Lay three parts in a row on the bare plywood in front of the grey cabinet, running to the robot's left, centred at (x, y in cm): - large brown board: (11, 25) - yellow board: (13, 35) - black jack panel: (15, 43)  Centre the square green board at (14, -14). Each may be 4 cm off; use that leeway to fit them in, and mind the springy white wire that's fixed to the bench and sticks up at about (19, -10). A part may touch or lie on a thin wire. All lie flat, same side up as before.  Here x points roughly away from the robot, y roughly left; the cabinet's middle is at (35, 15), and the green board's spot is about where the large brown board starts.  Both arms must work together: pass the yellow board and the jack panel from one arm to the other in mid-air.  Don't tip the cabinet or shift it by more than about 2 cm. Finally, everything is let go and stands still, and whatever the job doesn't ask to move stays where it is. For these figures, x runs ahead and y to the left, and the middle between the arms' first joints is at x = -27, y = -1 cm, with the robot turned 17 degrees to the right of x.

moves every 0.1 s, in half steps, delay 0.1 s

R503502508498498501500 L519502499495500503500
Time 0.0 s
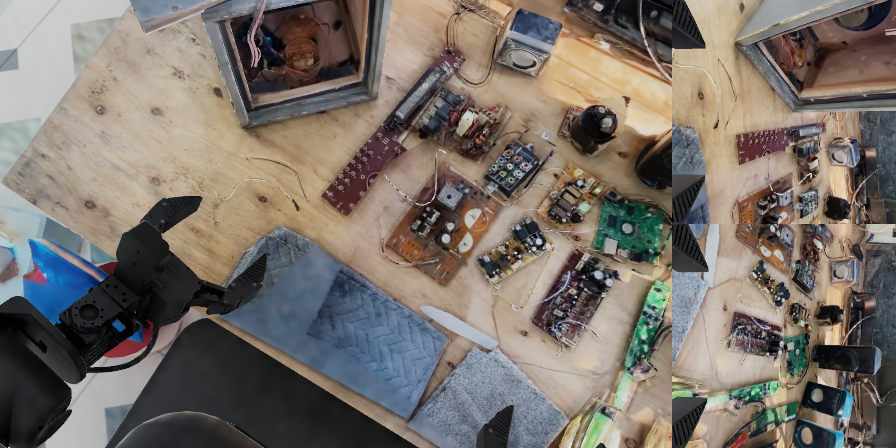C577 R563723238533559573591499459108e510633128 L465726301554559561574502433108e385637212

R505502514497498502500 L536506499491498509500
R511500529494496502490e553512499 L572502501486496512500e508528536
R513500540492494503490e568518503 L593504500480496517500e522546553
R514498551491490504482 L618498500477500519500
R515500553489492505486 L624500503477496519500
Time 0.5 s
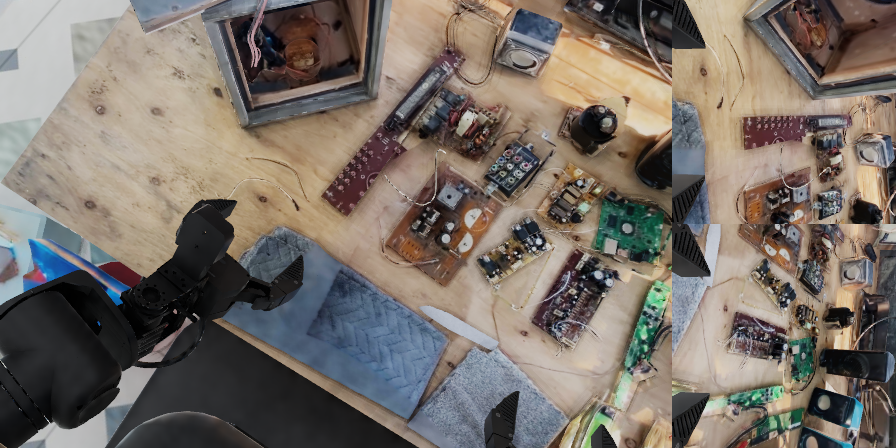C577 R565726243529565570593499462100e519636130 L478730300542574552576503435108e391644219

R518498556491494504483 L631498505475496517500
R519498558491494504488e557532538 L628500505474496518500e646566578
R518498556491492504484e562530542 L626502509475496520500e652548594
R520496557490490502488 L622508510476496522500
R517498552491492504485 L617514506476496522500
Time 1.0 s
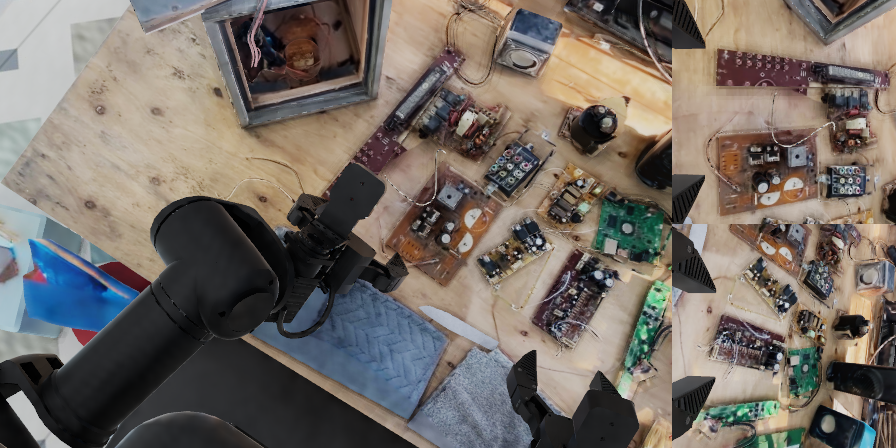C577 R568728254522574563595499468076e530644138 L508733298524592533578502438108e423659236

R517496552492494503490 L601524512479498522500
R514498537494496502490 L589530511481498518491
R508498529497496502494 L576534507484498519491
R503500515 L552528508489498515490
R502500506 L534520510494500512493
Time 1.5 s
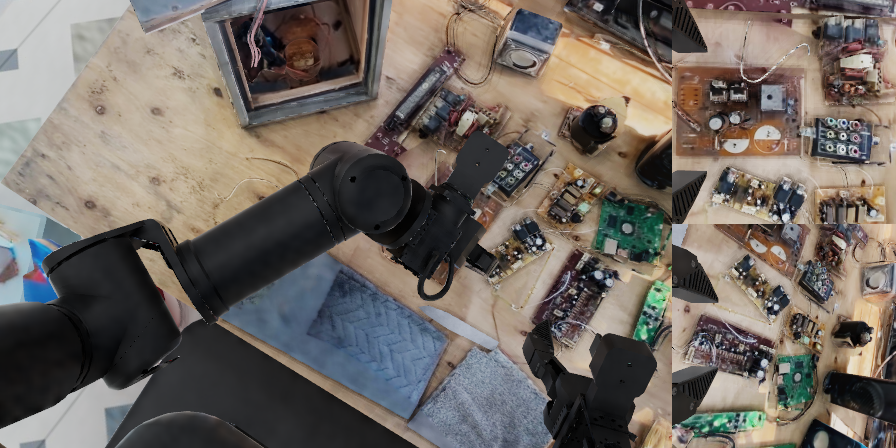C577 R571728263517578559596500472061e536649148 L532739298508599514580502440102e449655265

L513512505497500507500
L503504508
hold
hold
hold
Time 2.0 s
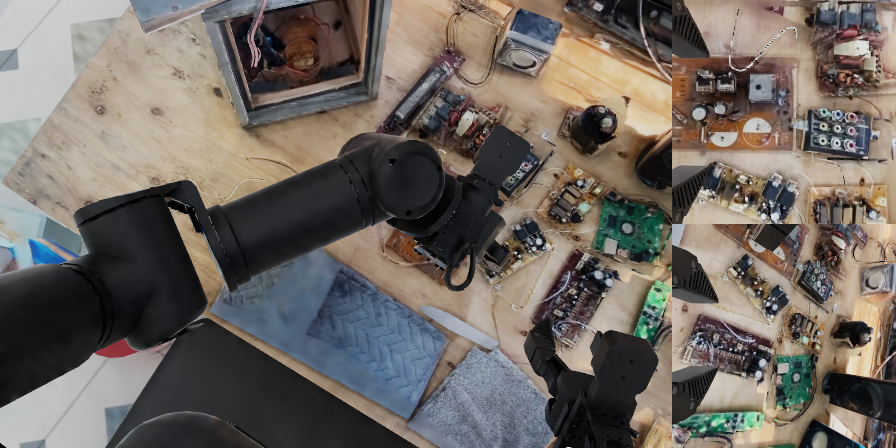C577 R571728263517579559596500472061e538649148 L535742299504599512580504440097e455651272

hold
Re528494498
Re557484494
R504500499e571478494
Re569476498
Re568474503
Re568472506
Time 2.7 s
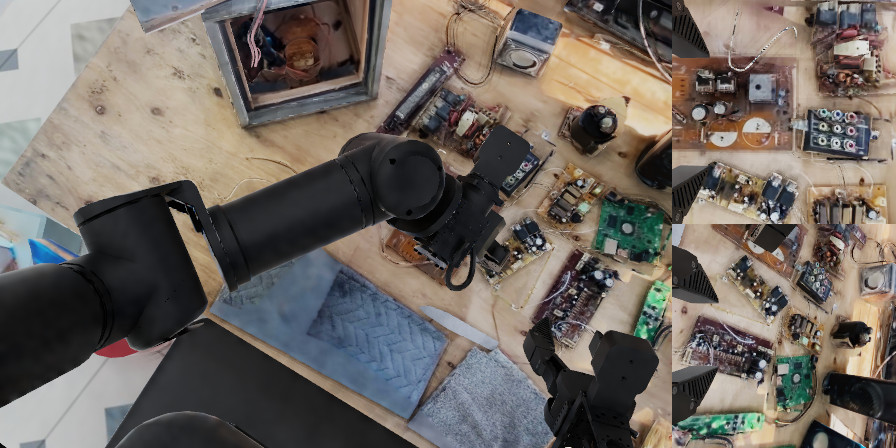C577 R571728263517579560596501472061e551644147 L535742299504599512580504440097e455651272

Re569470510
Re566470514
Re564468518
Re562468522
Re560466526
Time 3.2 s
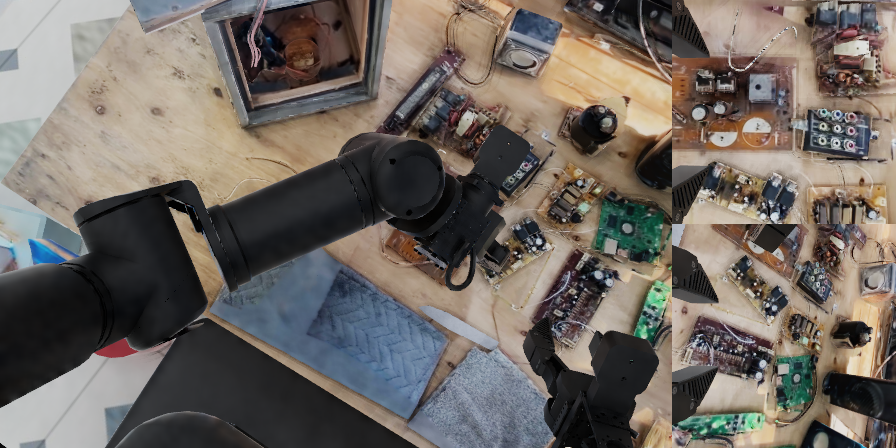C577 R571728263517579560596501471061e568636150 L535742299504599512580504440097e455651272

Re556466531
Re555464537
Re553464541
hold
R504498502
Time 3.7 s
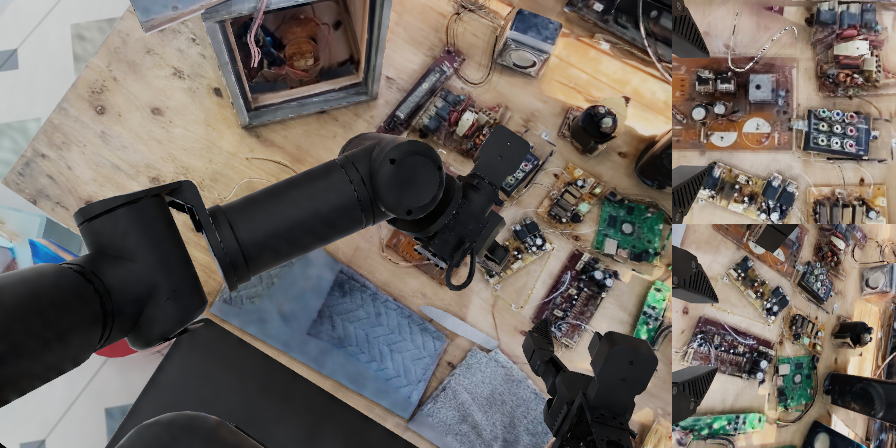C577 R571728263517579559596501471061e580628157 L535742299504599512580504440097e455651272

hold
hold
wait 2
L497510500
L496518501
L492532503
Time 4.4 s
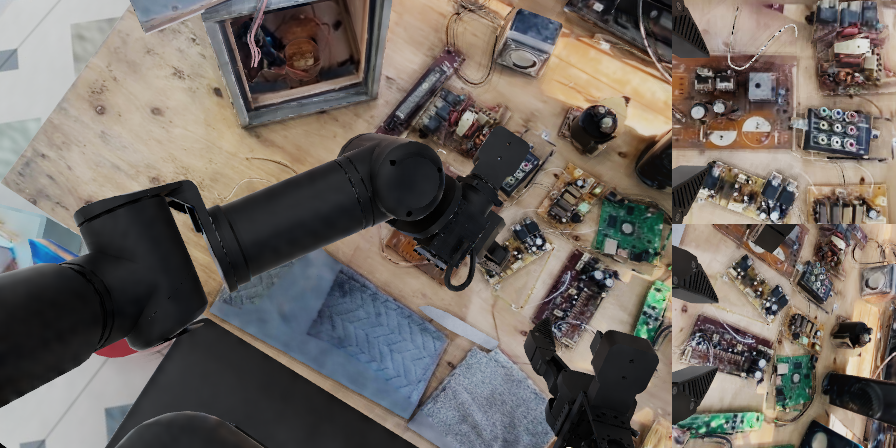C577 R572728263517579559596500472061e582627158 L535743299504599512580504440097e455650272

L491540504e502490520
L490540502e503490522
L489534508
L493522505
L498514501
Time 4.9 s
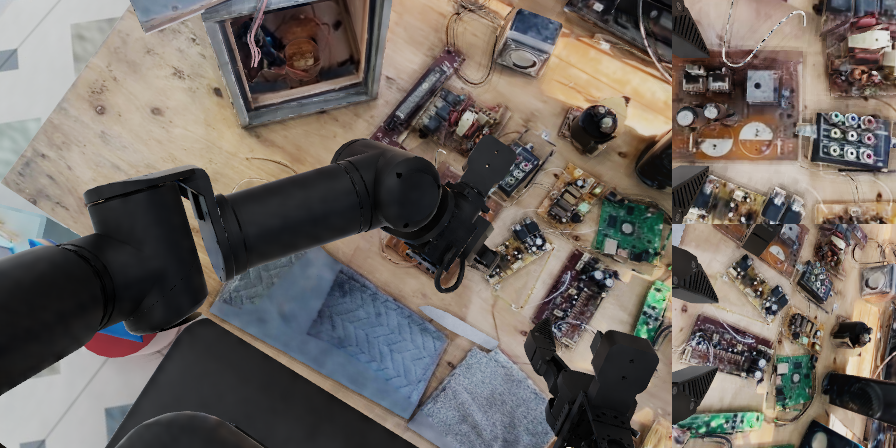C577 R572728263517579559596500472061e582627158 L534751299504599512580504440097e456649275

L500506500
hold
L500500500500500500460
L500500500500500500460
L500500500500500500460
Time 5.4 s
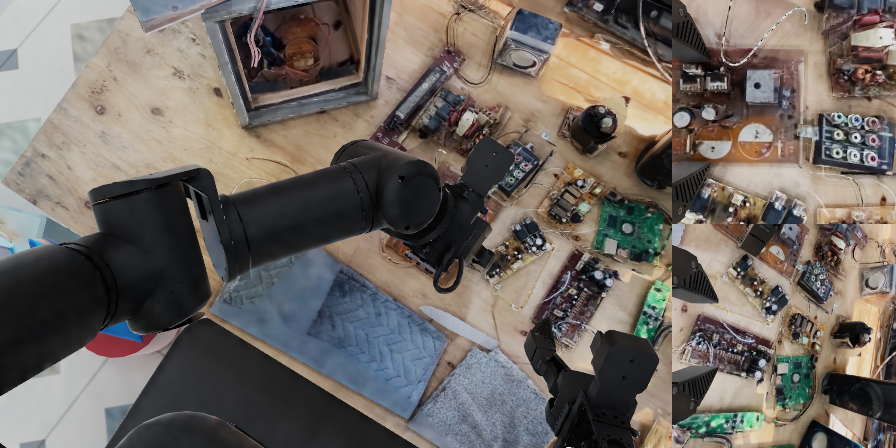C577 R572728263517579559596500472061e582627158 L534752300504599512580504440086e457648275

L492504499501500502460
L494502499501500502460
L494502499501500502460e499496508
L496502501e499496508
L495502506
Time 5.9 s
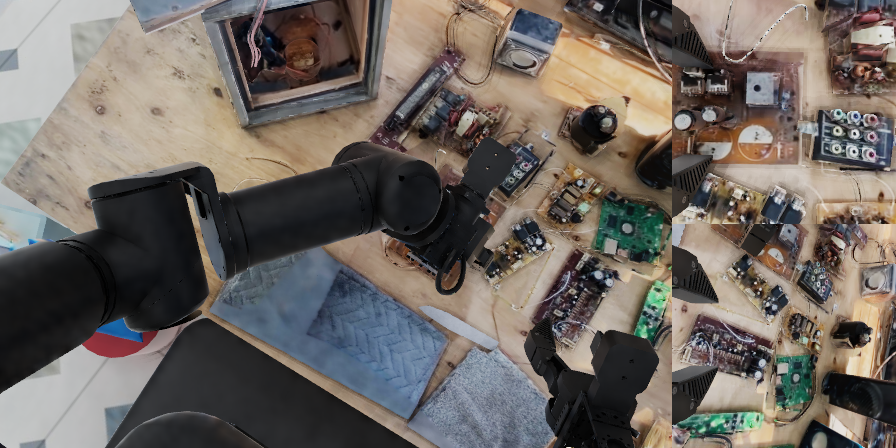C577 R572728263517579559596500472061e582627158 L534752299504599512580503441081e457648276

L495502503
L494502502
L494502502
L494502502
L494502502
L494502502
L497502502
L497502502
L497502502
L497502502
L497502502
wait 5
L494500495
L489498488
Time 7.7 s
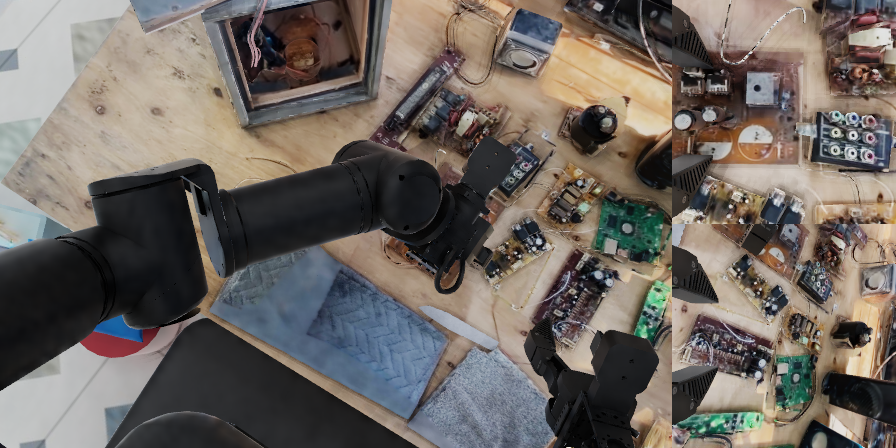C577 R572728263517579559596500472061e582627158 L534752299504599513580504440081e456649276

L483494473
L480490458
L478482445e444522490
L476472438e437522491
L462466443
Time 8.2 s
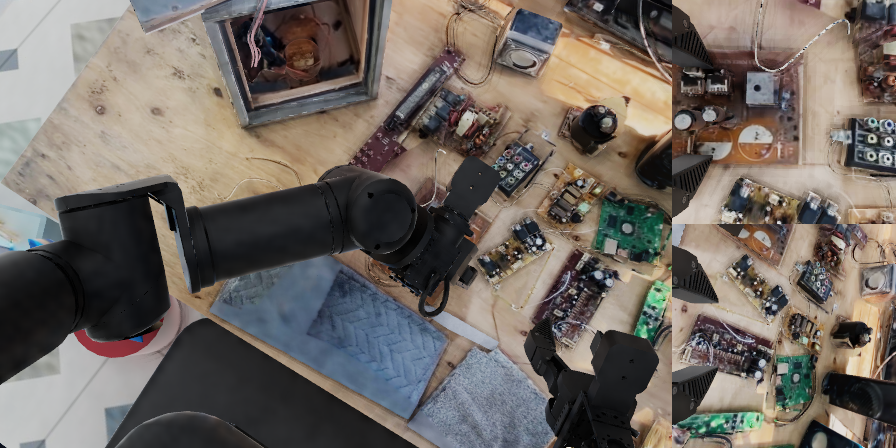C577 R572728263517579559596500472061e582627158 L528750293502599513581505441081e448652274

L455462443
L438464468498498497490
L428468487498496497490
L413478512498494497490
L408484523498492497490
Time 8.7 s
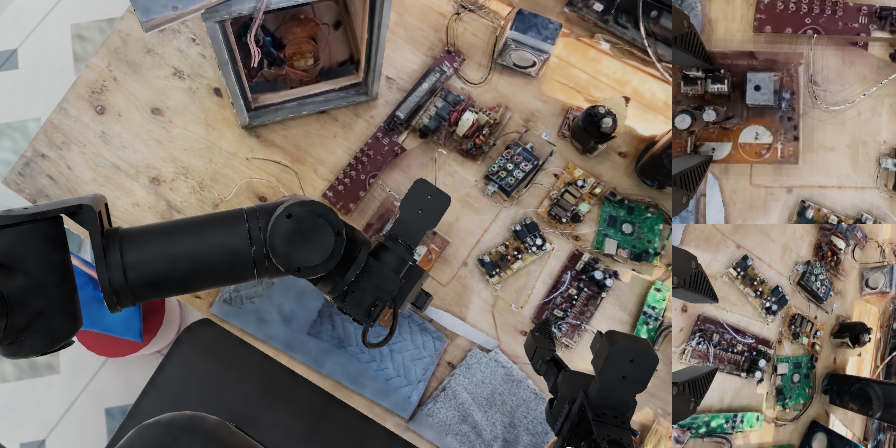C577 R572728263517579559596500472061e582627158 L509743285502599513581506442081e425656271

L403486532500492497490
L406486530499494496490
L405488528498494497490
L404488531499492498490
R491504511498508504500 L404490531499492498490
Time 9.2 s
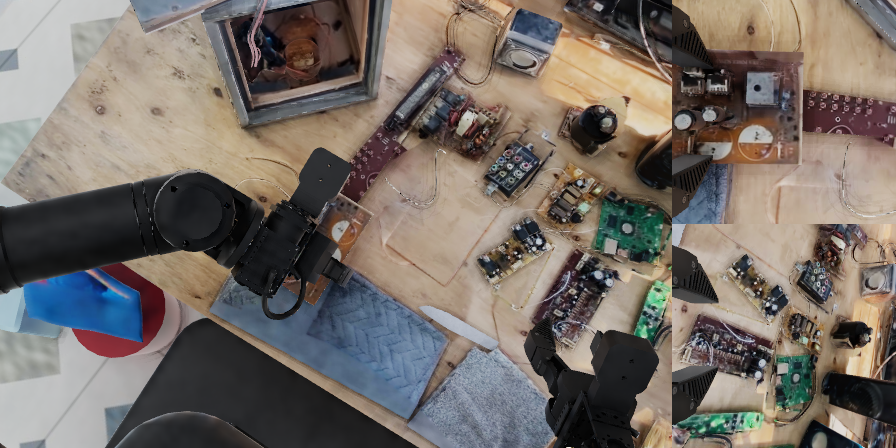C577 R572728263517579559596500472061e581628159 L483741294502599513585505447081e400649273

R483510522497516507500 L405490532499494498490
R470514544499526513500 L407494541
R464520553500534517500 L413498547500496497490
R454524567501540522500 L416506554
R450528572497546524500 L417510556
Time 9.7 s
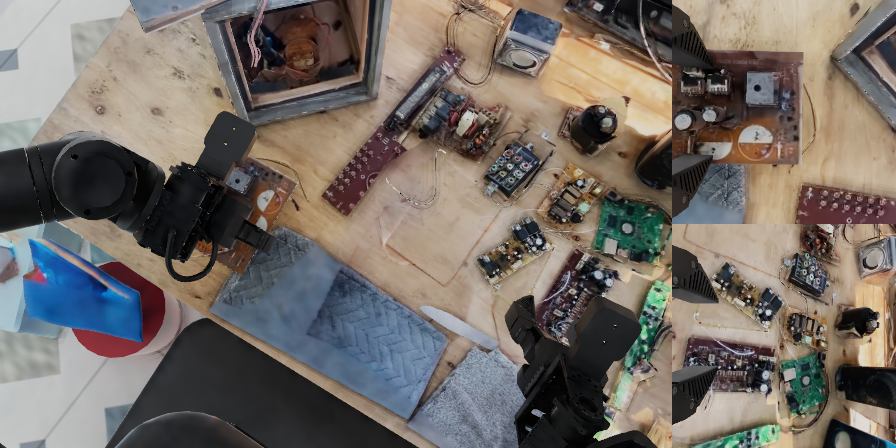C577 R566732271521582553587508452061e574637165 L458741305502599513587504451081e383636277

R452524571498544521500 L426518552
R457520564499540520500 L436524545
R469518546499530516500 L460522526
R477512536500522510500 L474518518
R489506520499512506500 L496510505
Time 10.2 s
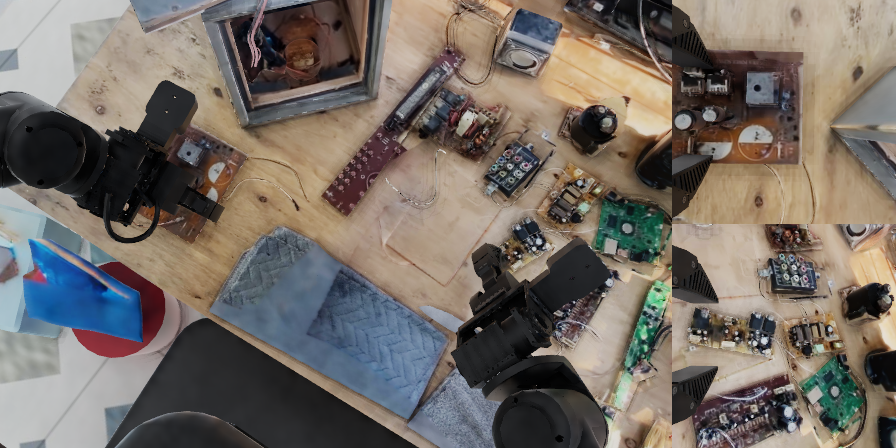C577 R556737285524587544564520426061e559650179 L441746316502599513587505451081e377629280

R495502506
L510498498
L509498496
L509498496
L508498497
L508498497
L508498497e503508493
L506498498e503508493
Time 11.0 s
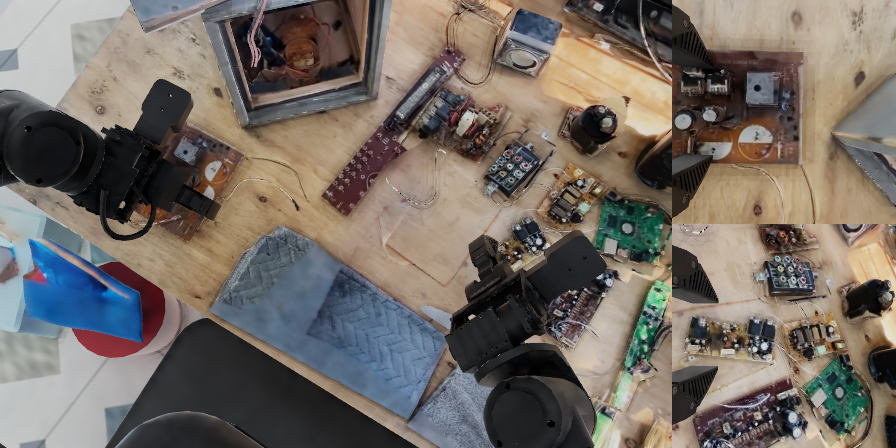C577 R555738287524587543561521424061e557651182 L440747316502599513587505451081e377629280

L503500498
hold
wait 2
R496506501495506496500
R491510501489514491500
R486520512488516489500 L500508500
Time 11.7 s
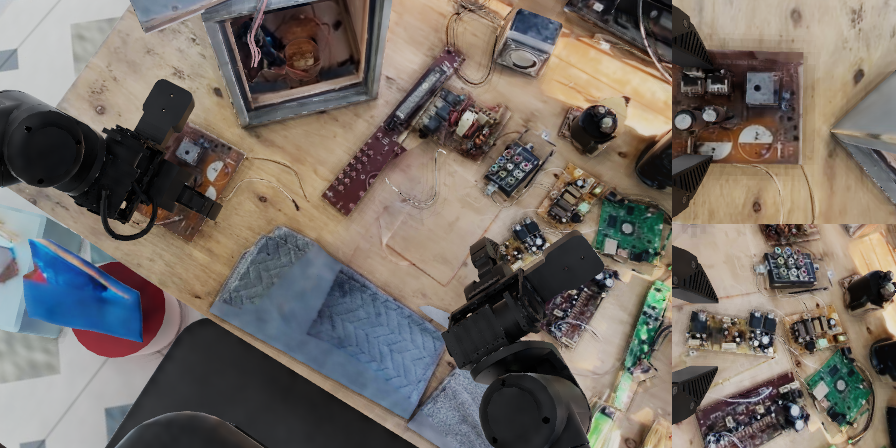C577 R555739286527588538559516421061e555651184 L441747316502599513587504451081e378630279

R489532515486518490500 L499514498
R499538513491510494500 L496522498
R503538515 L496526501
R510528508 L497520502
R502516506 L497512502
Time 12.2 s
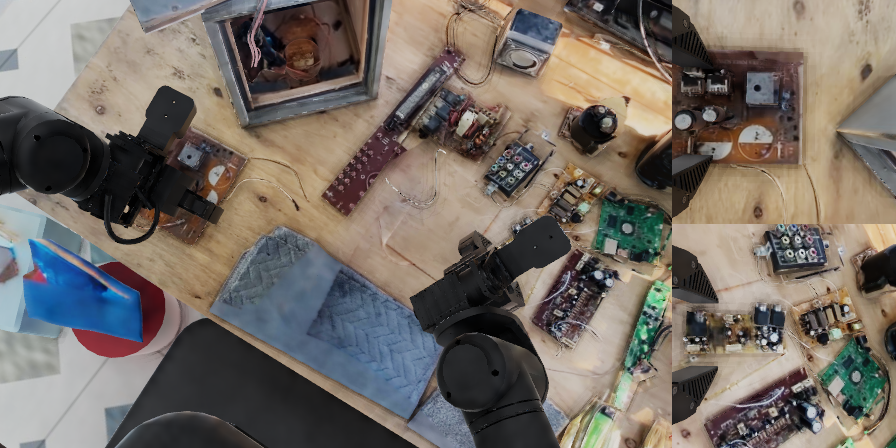C577 R554748287535589529552507415061e546653194 L441751316503599513587504451081e379632279

R500504507 L500506503
R499500506e509496509
R499496506502500499460e509496509 L498502501500500500515
R504496502500500497460 L497502500500500500515
R501500502500500500460 L497502500500500503513
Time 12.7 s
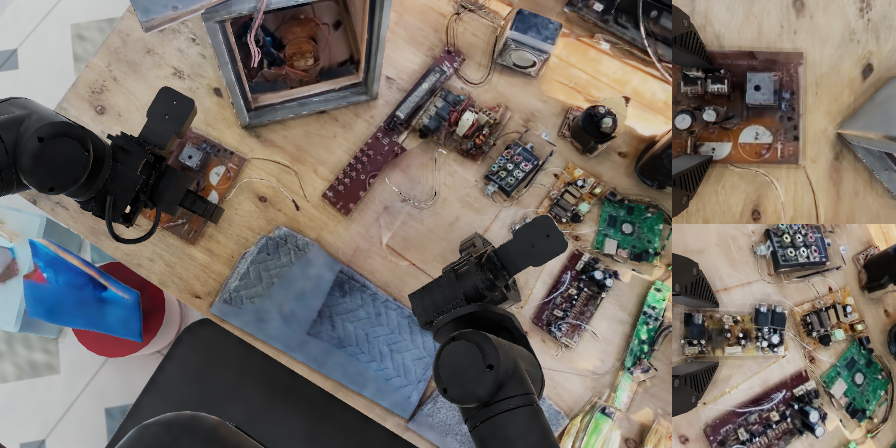C577 R554749288535589529551507415052e546653196 L441752316503599513587504451081e380633278

R500502500500500500460 L497502500500500503507
R499502498500500500460
R499502498500498500460
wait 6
R498492497 L499486498
R497480495 L499472496
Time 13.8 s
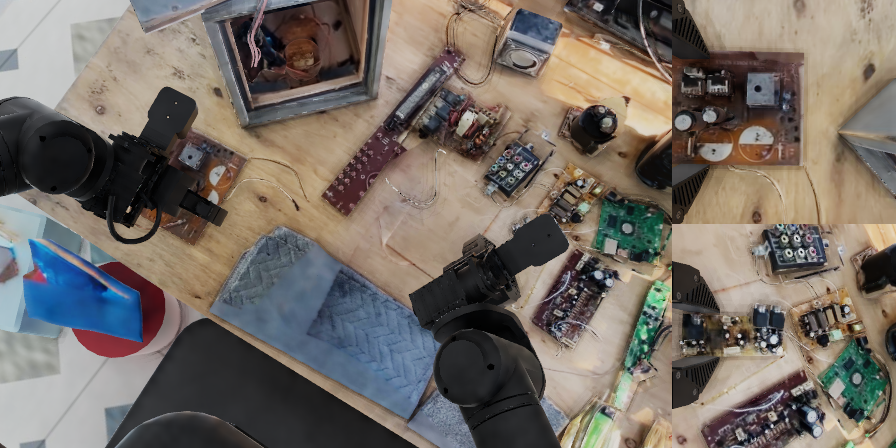C577 R555749288536589529552507415043e547653195 L440752316502599512587505451095e379632279

R488464496499494498490 L505454494504508495500
R478456496500486497490 L512444489505516494500
R463454497501472494490 L521444481508530490500
R454456493501462492490 L531446478510540486500
R442458497500452490490 L535450473511548485493
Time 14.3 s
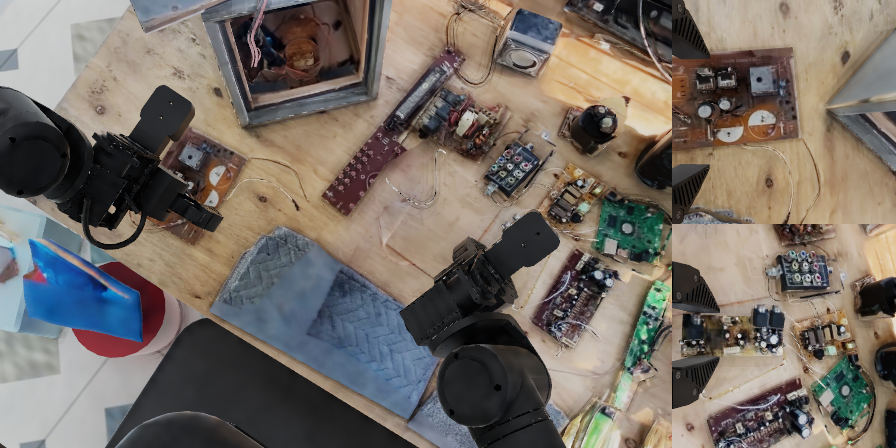C577 R549740287534588533563505423043e552652191 L443740314509598516579503438095e374623281

R437462498499446488490e543482494 L540454470510552483493
R436460503501446487490 L539456465510552483492
R439460504502446486490 L537456469513552484494
R436460503502444489490 L537458466511554485494
R437460501501444487490 L537458466510554483500
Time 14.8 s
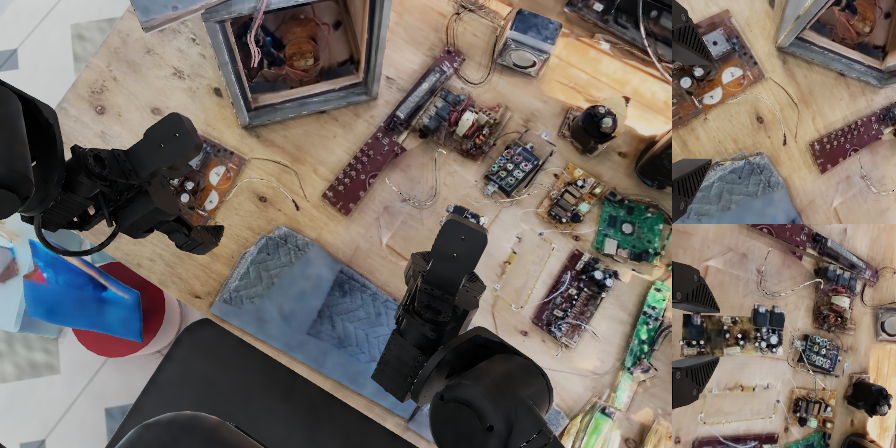C577 R532731285523586546592496461043e561648189 L453728308532593518542503409086e370609286

R439458504501444487490 L539456468512552482494
R435460502502444489490 L536458467511552485495
R439458504504446488490 L537458466511552485494
R438460502501446487490 L538456471512552482495
R436458503501446487490 L536456472510552483494
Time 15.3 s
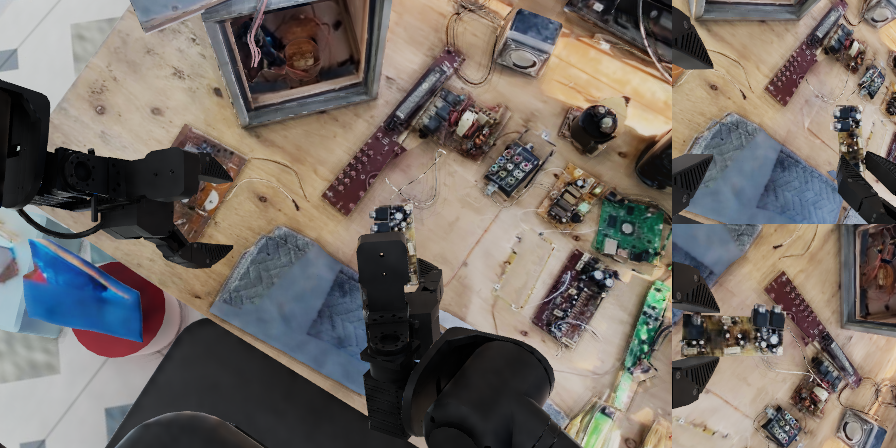C577 R516723284507585553599486510043e568643195 L463717301553585507496511401079e369601290

R436456506504444488490 L534458476511552485495
R432456504502444489490 L537458479513552484494
R435458504502446489490 L538456481515550482500
R439458507504448488490 L536458482513546484494
R445462505504452488490 L533462484511544485500
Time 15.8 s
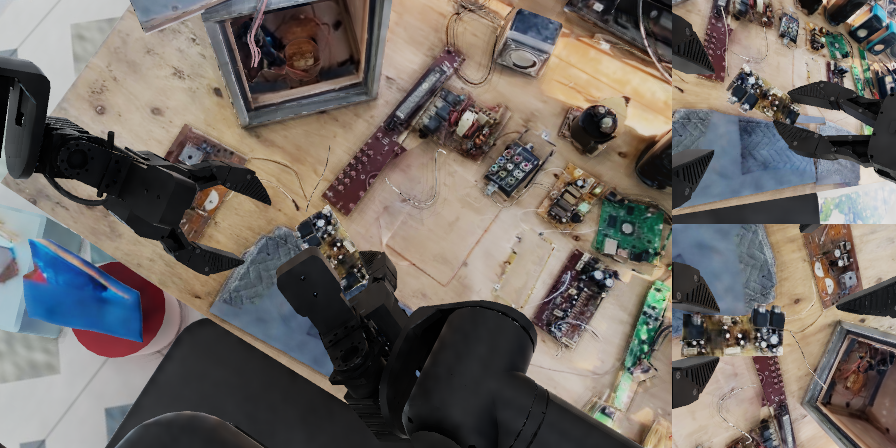C577 R500714282490585551580477555043e571636208 L473706293563576487453525415072e370600291

R455470505503464493490 L526470492509532489500
R467476506502474496490 L519478496506522491500
R486486505502486496490 L510488498504512495500
R495490506 L504496502
R498496504
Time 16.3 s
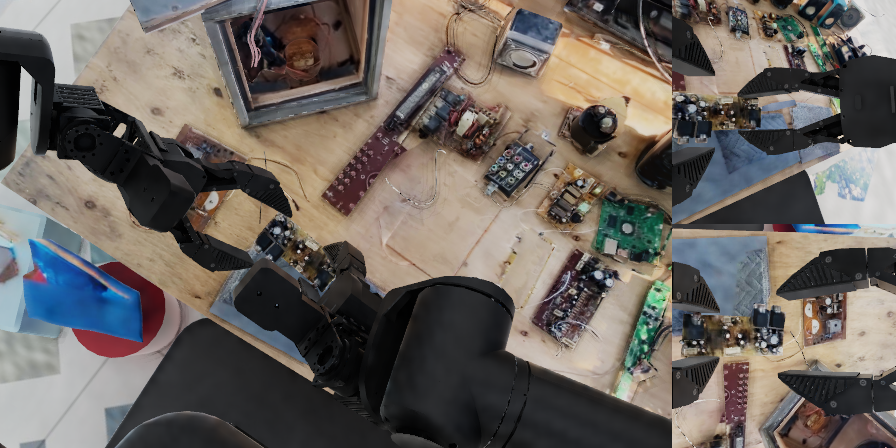C577 R492710282482586548564473572043e571631217 L477701290566572477438534429068e370604290

R497496502
R495496503
R496496505
R498496504
R498496504
R498496504
R498496504
R498496504
R498496504
R500496503
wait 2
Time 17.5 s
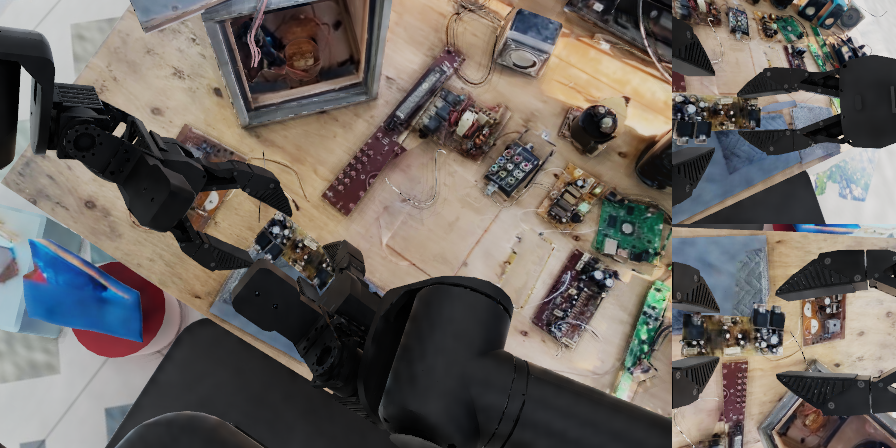C577 R491709283482586548563473572043e571630217 L477700291565572477438534429068e370605290

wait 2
L506506498
L512514496
L520524493
L523532491
L523530491
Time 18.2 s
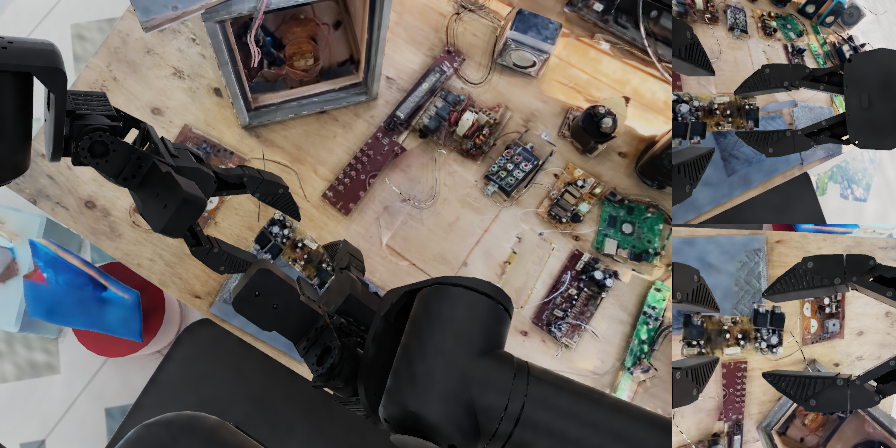C577 R491709283482586548563472572043e571630217 L480704289565572478438534430068e371610288

L521526492
L515518497
L509510496
L503506500
hold
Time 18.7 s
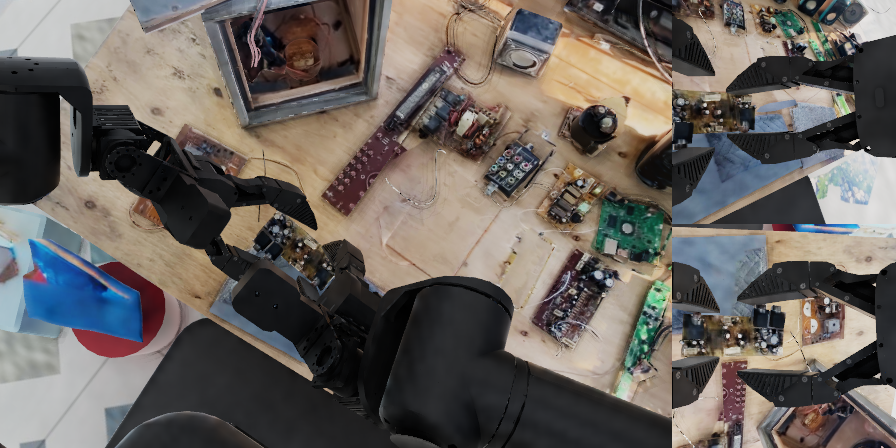C577 R491709283482586548563472572043e571630217 L484708288566572478438534429068e373618286

L500502500500500500460
L500502497500500500460
L500502497498500501460
L500500497497500500460
L500500497499500498460
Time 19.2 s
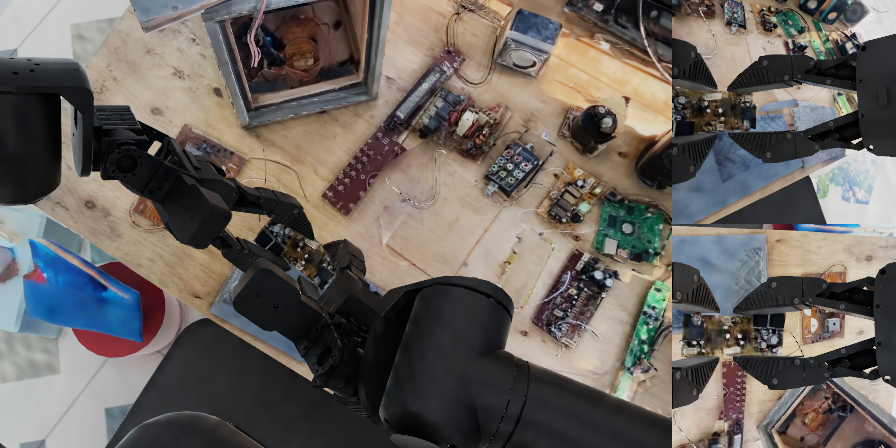C577 R492709283482586548563472572043e571630217 L484709288565572478438534429043e373618285

L500500497500500500460
hold
hold
hold
hold
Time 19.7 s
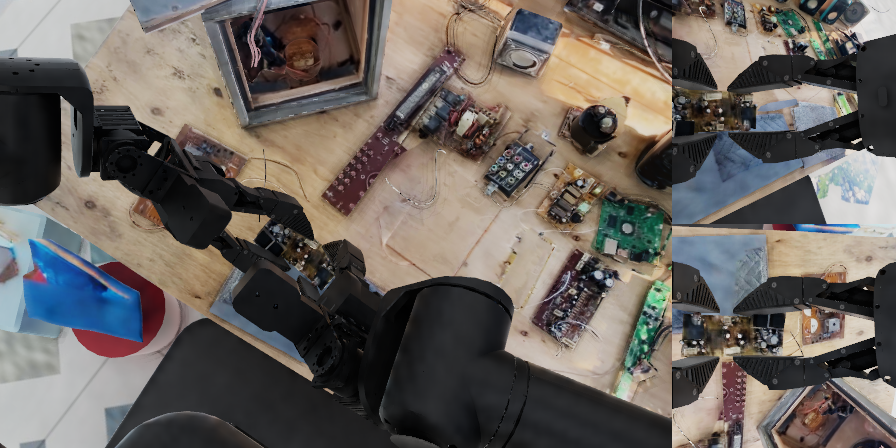C577 R492709283482586548563472572043e571630217 L484709288565572478438534429043e373618285

R498500501500500500518
R498500501500500500518
R498500501500500500516
R500502500500500500507
hold
hold
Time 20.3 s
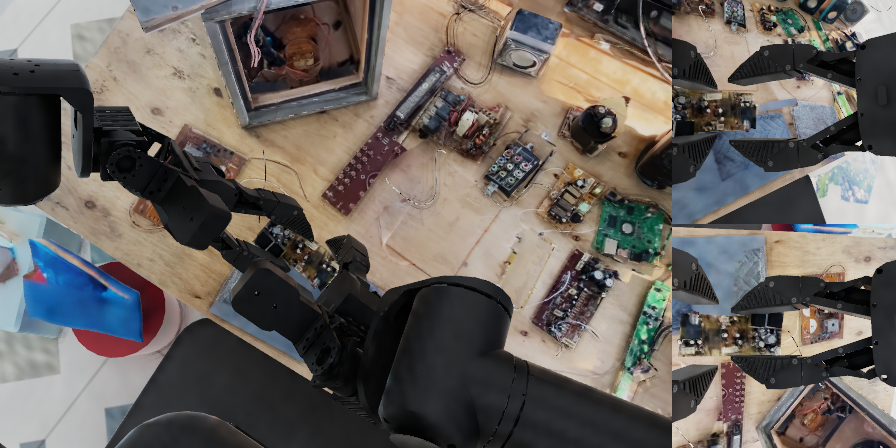C577 R491709283482586548563473572059e571630217 L484709288565572478438534429043e373618285

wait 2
R505492494500502500500 L489500505
R509480489 L480502509499496498490
R524480493501514504500 L460512523496484501490
R538484502501524509500 L448518530494476502490
R556506517502536513500 L436526538491464501490
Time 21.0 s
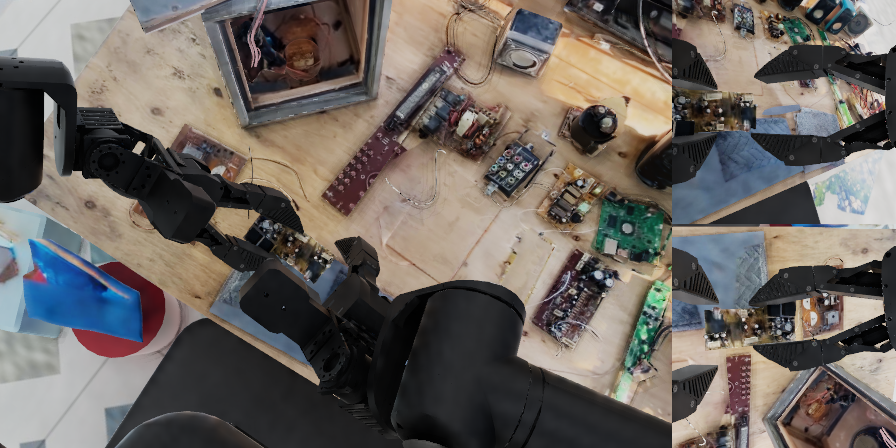C577 R495706282484585550568473568059e573631214 L480709291568571481444533424043e372614286

R568520530504546517500 L433530540490454500490
R579536535503552518500 L427536542490450502490
R580540537503554518500 L427536539487448502490
R582542540503556518500 L429536538486446500490
R581542538502556520500 L429538538486448500490
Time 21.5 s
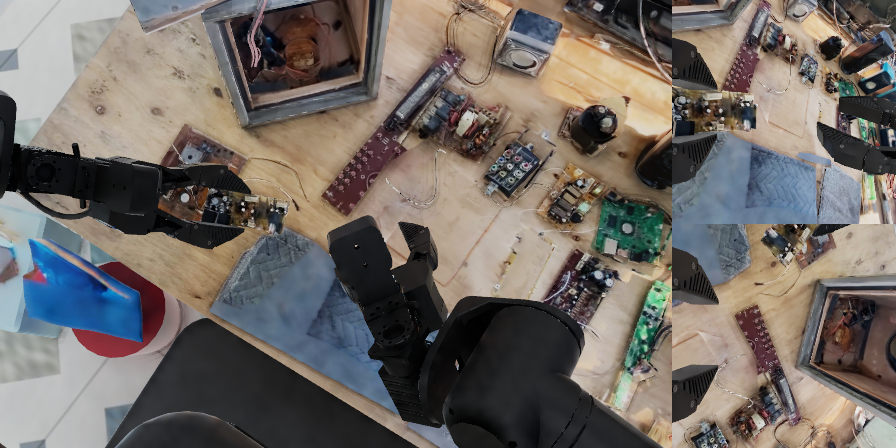C577 R512711292494581559594484532059e575636202 L465715303573568507485526405043e368606286

R581542538502554520505 L429536538487448502490
R583544537503554518505 L431536541487446502490
R578542538503556518500 L433534537487448499490
R574540539502554520500 L434534539487448499490
R575540540502554520500 L432534538487446499490
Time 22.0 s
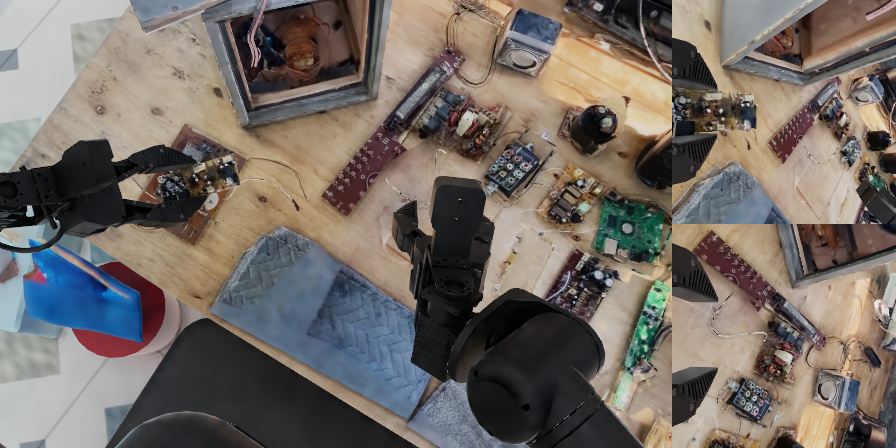C577 R532721303510579561598501483063e569642196 L449723315563570533534513407043e366607283

R578540541504556519500 L433532540487446499490
R574542539503552518500 L434532539487446499490
R574544539503550518500 L438528544489446498490e491522467
R566542539503540515500 L440532543489452498490e493528463
R556544534501530512500 L436536545490456500490
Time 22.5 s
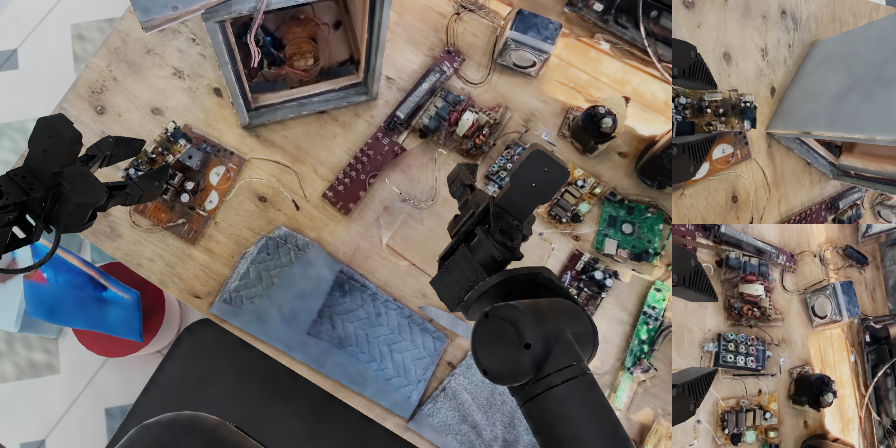C577 R552731314524579556579517442063e558647201 L432731326543574551575502434043e365612277

R541536527499518506500 L444540542496468501490
R529524524501508502500 L453544538497480500490
R514512512 L465538530498490501490
R508504504 L472528527
R502498503 L488516514
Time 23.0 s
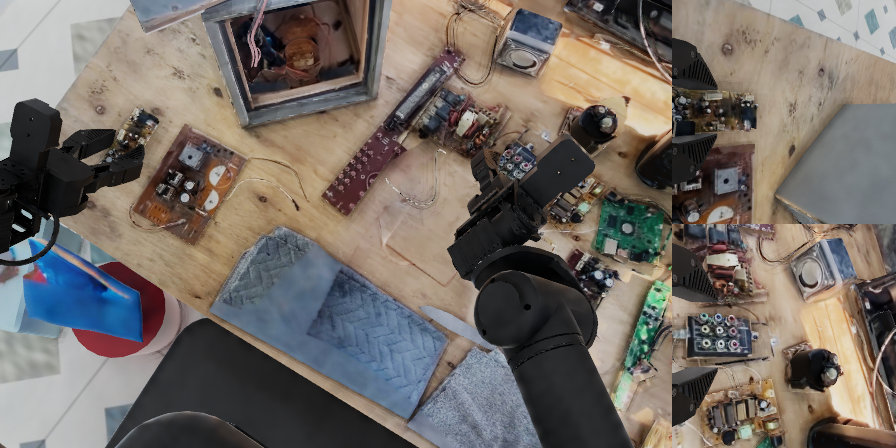C577 R559738319527580554572521433063e553647209 L421741334532577556587500451043e366620270

R501496502 L492508503
R501496502
hold
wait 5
R502508503
R503518508
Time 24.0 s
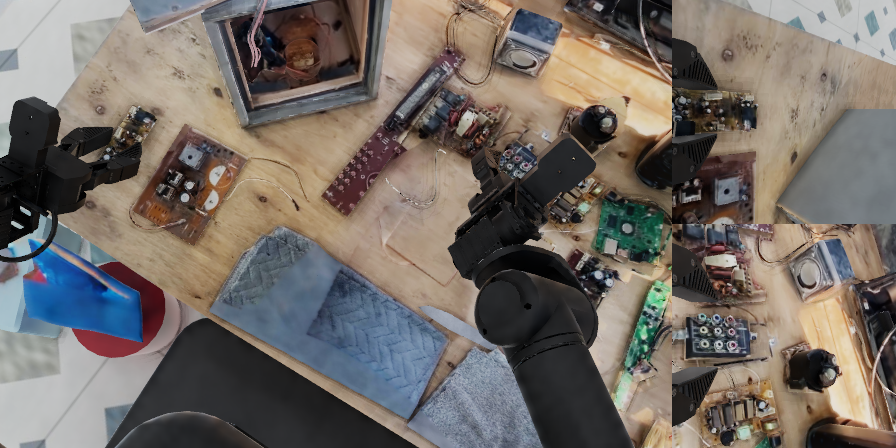C577 R560738319527580554571521433063e552647209 L420743335531577556587500451043e367622269

R502528510 L500506500
R502534513 L502514499
R501536512498498501500 L502522499500498500490
R501530509 L501524502
R502520506 L501518502
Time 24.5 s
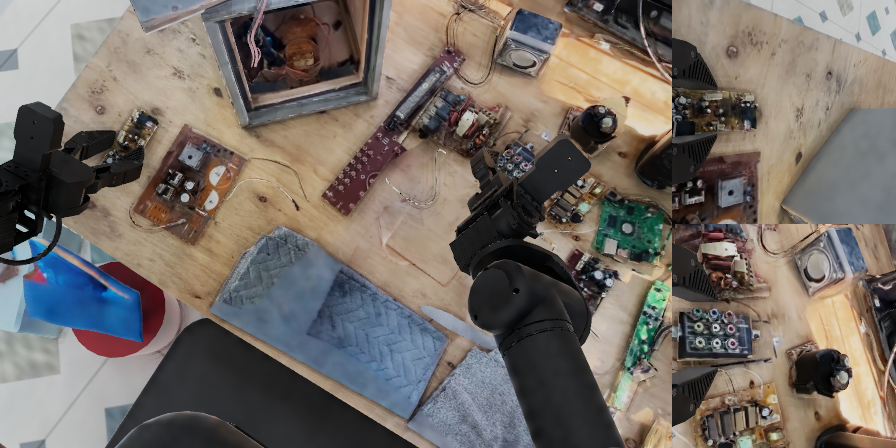C577 R561745321526580554572521434063e548646215 L420746335531577556587500451043e368624268

R500512503 L500512503
R497504502 L500506503
hold
R497500502500498500460 L500500503500500500515
R497500502500498500460 L500500500500500500515
